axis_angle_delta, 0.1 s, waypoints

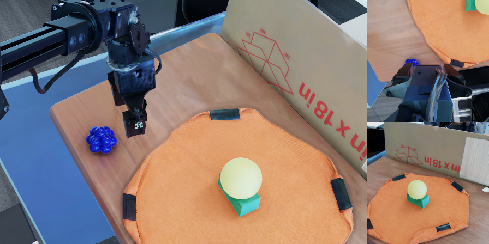R 214 162 108, -2 0 -100, -18 -98 0, 56. Camera 71 -219 580, 33 54 -78, 86 -52 0

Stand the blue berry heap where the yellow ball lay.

done
